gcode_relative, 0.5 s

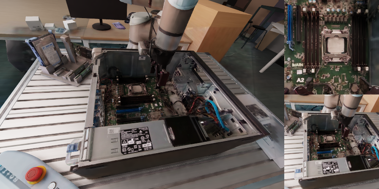R 344 9 87, -8 0 -100, -100 1 8, 87. Camera 693 -158 410, -63 23 -75, 20 97 13

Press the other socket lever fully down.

G91 G1 X-13.4 Y2.6 Z-1.2 A0.0 B0.0 C0.0 S86.7
